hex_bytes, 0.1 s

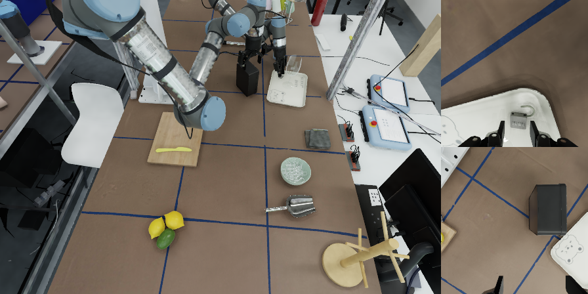R 150 746 1002, 4 100 2, 86 -4 50, 88. L 380 986 1247, 20 92 -34, 61 15 78, 40. Camera 1013, 0 82 57, 100 0 0

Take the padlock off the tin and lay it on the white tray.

8008008008008008000007E77F77048008008008AD
